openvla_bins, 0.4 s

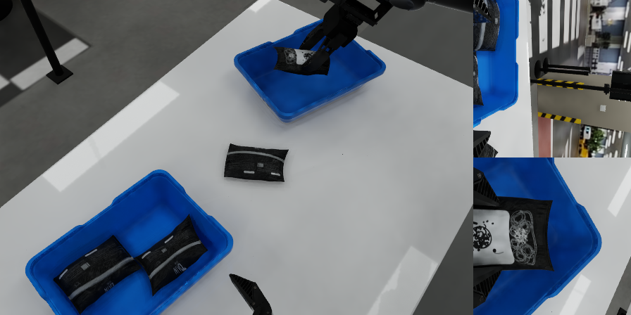R 161 -238 1062, -54 45 71, 8 -81 58, 63. L -62 189 627, -54 -57 62, 82 -51 25, 100. Camera 833, 0 -57 -82

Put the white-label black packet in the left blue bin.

127 126 114 126 119 122 58 128 128 128 128 128 128 255
